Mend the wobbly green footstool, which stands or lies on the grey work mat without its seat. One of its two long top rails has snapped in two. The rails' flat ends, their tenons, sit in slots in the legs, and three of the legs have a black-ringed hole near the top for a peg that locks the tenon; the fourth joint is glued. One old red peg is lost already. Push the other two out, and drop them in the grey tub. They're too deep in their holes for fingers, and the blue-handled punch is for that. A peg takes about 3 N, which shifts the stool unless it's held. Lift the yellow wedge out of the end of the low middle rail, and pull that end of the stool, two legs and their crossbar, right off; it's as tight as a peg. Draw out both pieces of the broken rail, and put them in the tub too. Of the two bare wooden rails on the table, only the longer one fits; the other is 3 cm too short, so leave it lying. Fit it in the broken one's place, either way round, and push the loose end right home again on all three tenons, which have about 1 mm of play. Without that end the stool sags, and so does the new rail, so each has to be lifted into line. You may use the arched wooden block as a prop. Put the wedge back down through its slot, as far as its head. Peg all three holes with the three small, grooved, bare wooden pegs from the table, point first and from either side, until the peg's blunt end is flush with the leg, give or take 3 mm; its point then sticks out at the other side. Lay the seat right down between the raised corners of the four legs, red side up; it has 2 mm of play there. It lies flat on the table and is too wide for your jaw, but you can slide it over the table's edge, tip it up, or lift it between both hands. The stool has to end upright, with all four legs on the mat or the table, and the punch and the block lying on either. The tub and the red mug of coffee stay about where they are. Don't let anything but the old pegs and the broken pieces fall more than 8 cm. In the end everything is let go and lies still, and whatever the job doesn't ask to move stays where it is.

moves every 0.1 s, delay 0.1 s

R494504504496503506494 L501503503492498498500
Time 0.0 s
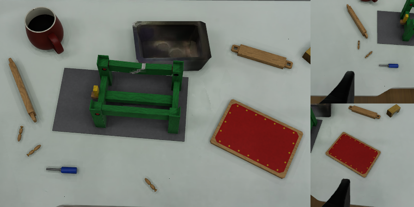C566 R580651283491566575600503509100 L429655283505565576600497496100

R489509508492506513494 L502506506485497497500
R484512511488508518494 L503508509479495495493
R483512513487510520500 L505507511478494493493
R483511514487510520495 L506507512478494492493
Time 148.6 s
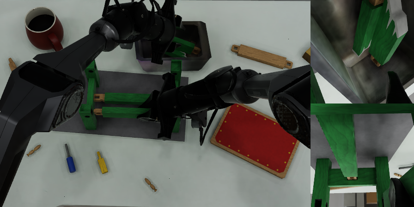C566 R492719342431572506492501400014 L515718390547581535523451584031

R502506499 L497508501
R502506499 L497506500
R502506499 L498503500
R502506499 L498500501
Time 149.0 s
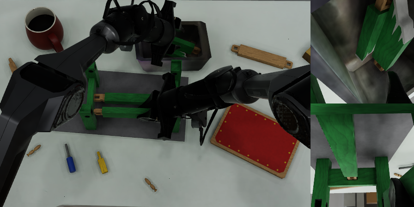C566 R492719342431572506492501400014 L514720390546581535522451584031

R502506499
R502506499
R502506499
R502506499
R502506499
R502506499
R502506499
R502506499
R502506499
R502506499
R502506499 L499488500
R502506499 L498476500
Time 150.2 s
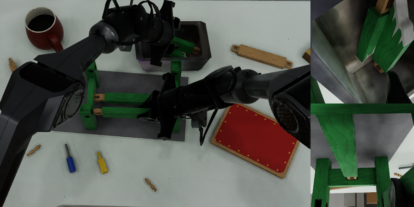C566 R492719342431572506492501400014 L514720390546581535522451585031

R502506499 L485470496498504502500
R502506499 L474469492497507504500
R502506499 L465473488496510505500
R502506499 L471483491497508504500
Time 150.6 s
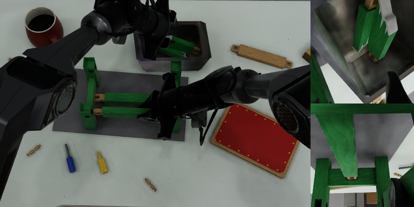C566 R492719342431572506492501400014 L509711389545583532526453584031

R502506499 L471488490497509504500
R502506499 L469490487496509505500
R502506499 L464489484496511506500
R502506499 L471490488497508504500
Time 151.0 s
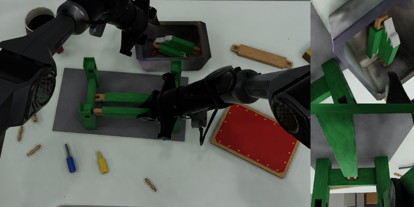C566 R492719342431572506492501400014 L498708387543587526536458583031

R502506499 L469492488497509504500
R502506499 L466494487497510505500
R502506499 L461494484496512506500
R502506499 L469495487497509505500
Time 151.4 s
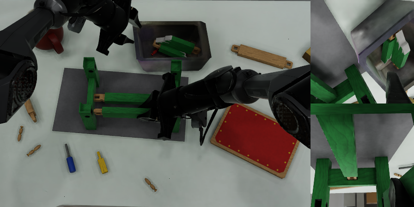C566 R492719342431572506492501400014 L487705384541589520544462581031

R502506499 L468496488497509505500
R502506499 L466498486496510505500
R502506499 L460498484496512506500
R502506499 L468498487496510504500
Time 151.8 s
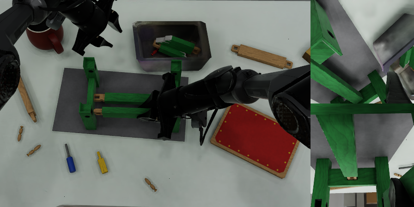C566 R492719342431572506492501400014 L475704381537592513554467578031

R502506499 L467500487496509505500
R502506499 L465501486496510505500
R502506499 L461502484496511506500
R502506499 L469501487497509504500
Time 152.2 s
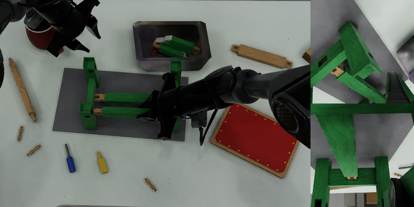C566 R492719342431572506492501400014 L463705377533594507563473573031

R502506499 L468502488497509504500
R502506499 L466503487496510505500
R502506499 L461505484495511506500
R502506499 L469504487496509504500
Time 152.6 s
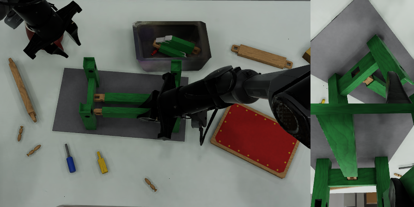C566 R492719342431572506492501400014 L452706374528596501570479568031

R502506499 L468507487496509504500
R502506499 L467509486496510505500
R502506499 L462512484495511506500
R502506499 L469511486495509505500
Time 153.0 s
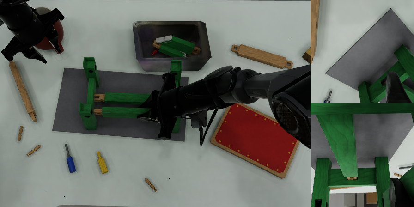C566 R492719342431572506492501400014 L441708371523597496577484562031

R502506499 L470515486495509504500
R502506499 L470520485494510504500
R502506499 L466524484494511505500
R502506499 L473520485494509504500
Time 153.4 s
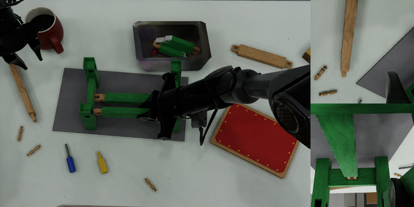C566 R492719342431572506492501400014 L430712369517598492583490554031

R502506499 L479522487495507504500
R502506499 L485523489495506503500
R502506499 L487524491496506502500
R502506499 L488522492497506502500
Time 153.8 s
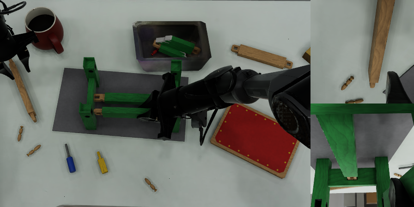C566 R492719342431572506492501400014 L422718365511598486587497548031

R502506499 L490517495498505502500
R502506499 L494515496499503501500
R502506499 L498514496
R502506499 L500513496
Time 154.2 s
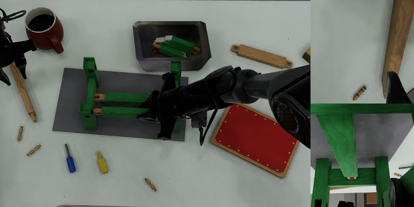C566 R492719342431572506492501400014 L419723364509598485589499545031

R502506499 L501513496
R502506499 L501513496
R502506499 L501513496
R502506499 L501510496
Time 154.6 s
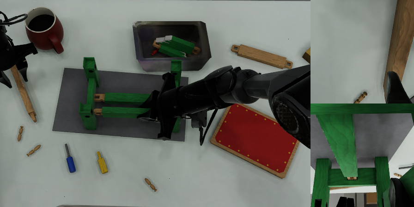C566 R492719342431572506492501400014 L419726364509599485589499545031

R502506499 L501507496
R502506499 L501505496
R502506499 L501504497
R502506499 L501504497
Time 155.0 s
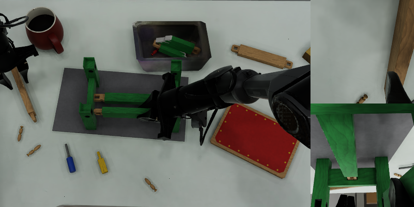C566 R492719342431572506492501400014 L419727364509598485590499545031

R502506499 L501504497
R502506499 L501503497
R502506499 L500502498
R502506499
R502506499
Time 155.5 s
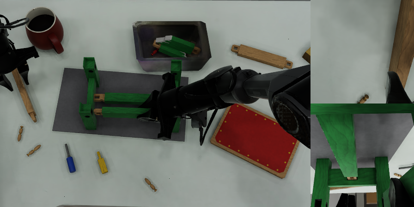C566 R492719342431572506492501400014 L420728363509598484590499544031

R502506499
R502506499
R502506499
R502506499 L501505499
R502506499 L502510498
R502506499 L503514498
R502506499 L503516498
R502506499 L503511499
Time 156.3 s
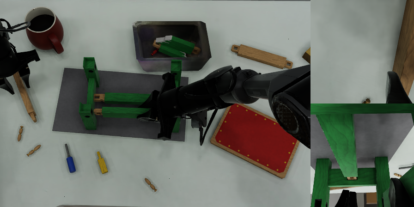C566 R492719342431572506492501400014 L420731362509598484590499544031

R502506499 L503510500
R502506499 L503509500
R502506499 L504509500
R502506499 L504509500
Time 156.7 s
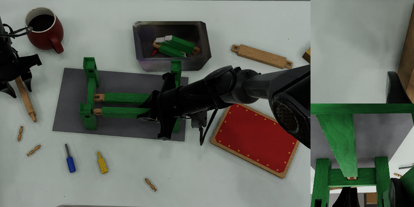C566 R492719342431572506492501400014 L420734361509598484590499544031

R502506499 L504509500
R502506499 L504509501
R502506499 L504507501
R502506499 L504504501
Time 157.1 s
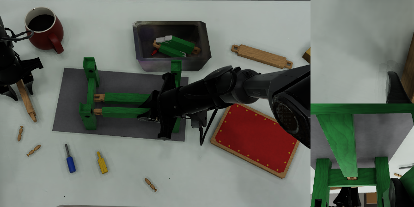C566 R492719342431572506492501400014 L420737361509598483590499544031

R502506499 L504502502
R502506499 L504501502
R502506499 L504500502501501500475
R502506499 L504500502501501500475
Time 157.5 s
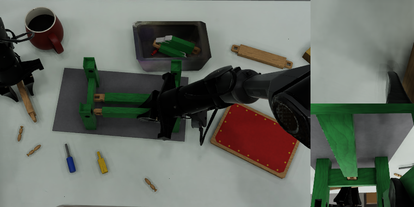C566 R492719342431572506492501400014 L420738361509598484590499544025

R502506499 L503500501500501500487
R502506499 L503500501500501500494
R502506499 L502500501500501500494
R502506499 L501500501500500500494
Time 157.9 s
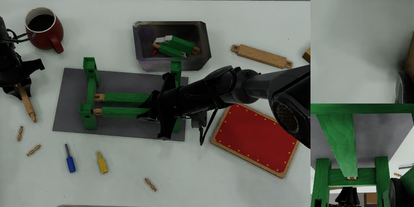C566 R492719342431572506492501400014 L420738361509598484590499544014

R502506499
R502506499
R502506499
R502506499
R502506499
R502506499
R502506499
R502506499
R502506499
R502506499
R502506499
R502506499
R502506499
R502506499 L501488500
R502506499 L502476500500498500490
R502506499 L508460500501491501490
R502506499 L513448502502483502490
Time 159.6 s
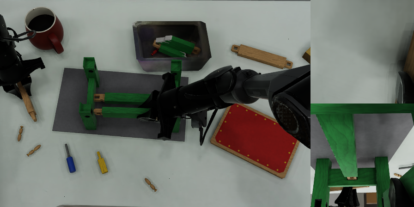C566 R492719342431572506492501400014 L421735361509598484590500544014

R502506499 L522443503503478502490
R502506499 L529442504503476501490
R502506499 L539444504503477500490
R502506499 L545447505503477499490
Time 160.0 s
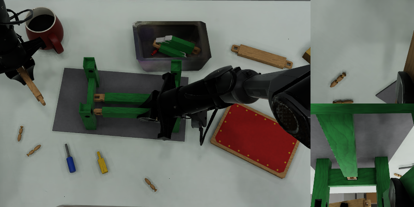C566 R492719342431572506492501400014 L428719363509599489578500562014

R502506499 L546457505502480499490
R502506499 L543466504502482498490
R502506499 L540471505502485498490
R502506499 L540475507502486498490
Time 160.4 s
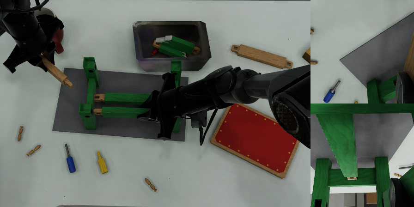C566 R492719342431572506492501400014 L442707365510599494564498577014

R502506499 L541477509502486498490
R502506499 L543479509502486497490
R502506499 L543484508501486497490
R502506499 L544489508500486497490
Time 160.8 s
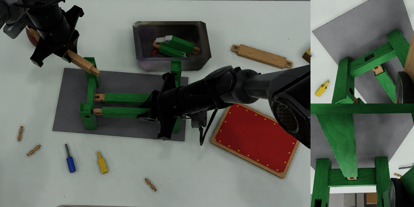C566 R492719342431572506492501400014 L456701368512599498553495585014

R502506499 L544494507498486497490
R502506499 L544500506497486497490
R502506499 L543504506497486496490
R502506499 L542507506497486497490
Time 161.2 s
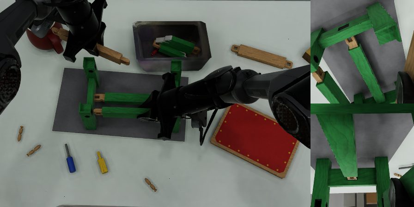C566 R492719342431572506492501400014 L470701371515599499540495591014

R502506499 L539514505496485497490
R502506499 L536518505495484497490
R502506499 L531519504495485498490
R502506499 L520520502496490498490
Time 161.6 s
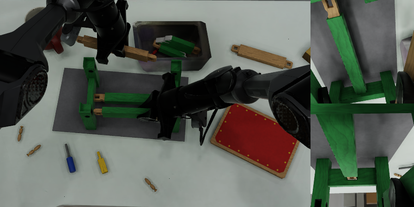C566 R492719342431572506492501400014 L483707373518598498526498597014

R502506499 L512518500498494499490
R502506499 L505513500
R502506499 L503510502
R502506499 L504508503
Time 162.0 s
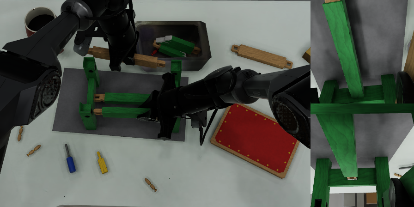C566 R492719342431572506492501400014 L487714372518598495520502598014

R502506499 L504508502
R502506499 L504508501
R502506499 L504506501
R502506499 L503502501
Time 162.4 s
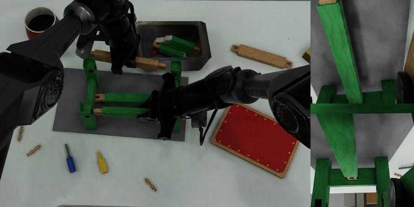C566 R492719342431572506492501400014 L487718372518598495520501598014

R502506499 L503502501
R502506499 L502503501
R502506499 L502504500
R502506499 L502503500
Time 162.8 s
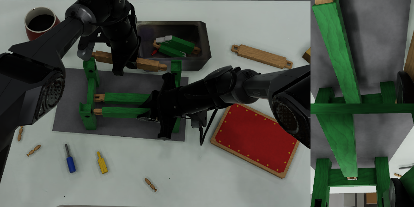C566 R492719342431572506492501400014 L488719372518598496519501598014

R502506499 L502500500
R502506499 L502499500
R502506499 L502498500
R502506499 L502498500
R502506499 L501498500
R502506499 L501498500
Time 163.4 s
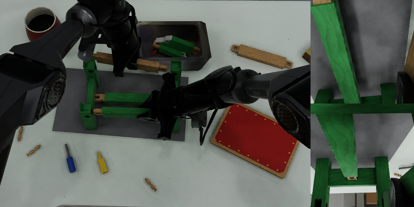C566 R492719342431572506492501400014 L488720372518598496519501598014

R502506499 L501498500
R502506499 L500498501
R502506499 L500498501
R502506499 L500498501
R502506499 L500498501
R502506499 L500498501
R502506499 L500498501
R502506499 L502498501
R502506499 L503498500
R502506499 L504498501
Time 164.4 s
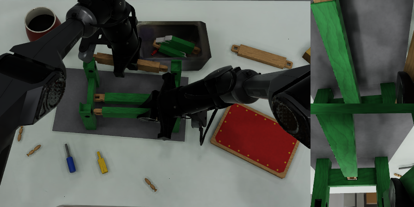C566 R492719342431572506492501400014 L488720372518598496518501598014

R502506499 L505498501
R502506499 L504498501
R502506499 L503499502
R502506499 L502499502
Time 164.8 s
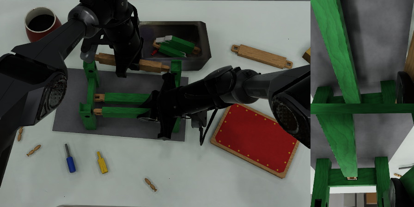C566 R492719342431572506492501400014 L489720372519598496518501598014

R502506499 L501499502
R502506499 L501499502
R502506499 L501499502
R502506499 L501499502
R502506499
R502506499
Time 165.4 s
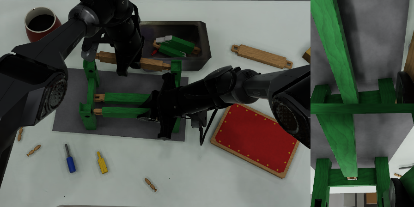C566 R492719342431572506492501400014 L490719373519598497518500598014

R502506499 L499502499
R502506499 L499502499
R502506499 L499502499
R502506499 L499502499
R502506499 L499503498
R502506499 L499503497
R502506499 L499503497
R502506499 L499503497
R502506499
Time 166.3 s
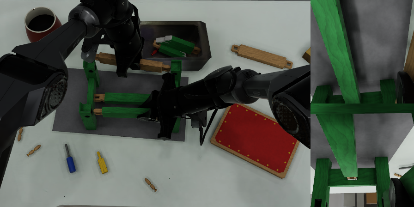C566 R492719342431572506492501400014 L490720372519598496518500598014

R502506499
R502506499
R502506499
R502506499 L500498501
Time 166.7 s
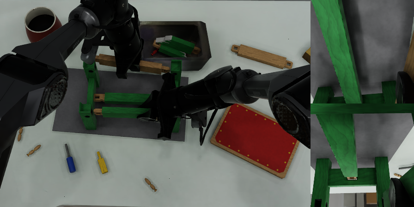C566 R492719342431572506492501400014 L489720371518598496518501598014

R502506499 L500498501
R502506499 L500498501
R502506499 L500498501
R502506499 L500498501
R502506499
R502506499
R502506499
R502506499 L502499501
R502506499 L503499501
R502506499 L504499501
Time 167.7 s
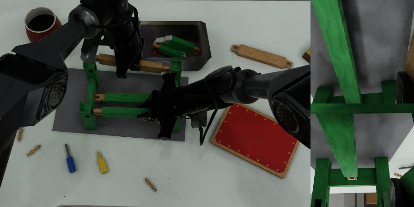C566 R492719342431572506492501400014 L489720372519598496518500598014

R502506499 L505499501
R502506499 L505500500
R502506499 L505500500
R502506499 L507500499
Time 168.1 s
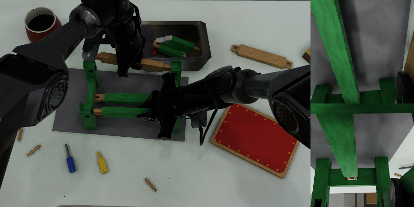C566 R492719342431573506492501400014 L490719372519598497519500598014

R502506499 L508501498
R502506499 L509501498499498500490
R502506499 L511501497
R502506499 L511500497499498499490
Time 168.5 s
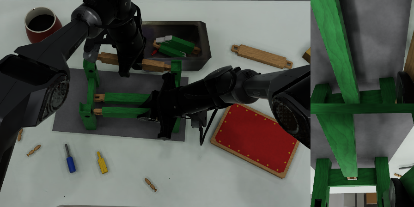C566 R492719342431573506492501400014 L491719372518598496518500598014

R502506499 L511500497500497499490
R502506499 L512499498500497499490
R502506499 L511499497500497499490
R502506499 L509499497
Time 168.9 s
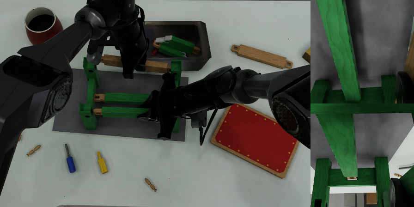C566 R492719342431573506492501400014 L493720371518598496516501599014

R502506499 L509499498500498498490
R502506499 L508499498
R502506499 L509499497501498498490
R502506499 L509499497501497498490
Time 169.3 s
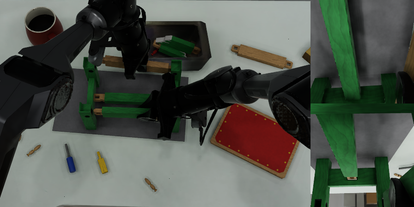C566 R492719342431573507492501400014 L493720371518598496514501599014

R502506499 L510498497500497499490
R502506499 L509498497500497499490
R502506499 L508498497500497499490
R502506499 L507499497500496499490
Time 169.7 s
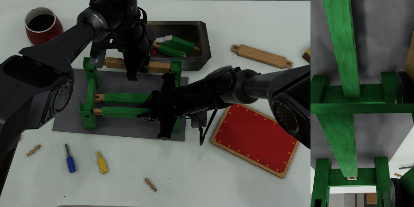C566 R492719342431573507492501400014 L494720370519598497512501599014

R502506499 L505499496500495499490
R502506499 L502500496499494500490
R502506499 L499500497499494500490
R502506499 L500500498499496500490
